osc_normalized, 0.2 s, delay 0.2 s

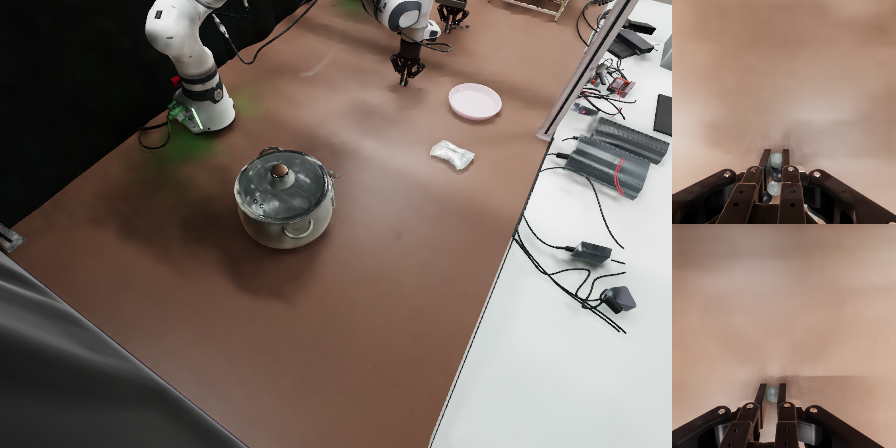R 466 2 14, 0 0 -100, 100 -4 0, 14. L 473 425 13, 1 0 -100, -100 -3 -1, 14. Camera 857 -1143 855, -28 47 -84, 85 52 0

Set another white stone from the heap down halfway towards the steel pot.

[0.018, -0.172, 0.154, 0.002, -0.004, 0.001, 1.00, 0.000, -0.158, 0.152, 0.000, 0.000, 0.000, 0.99]
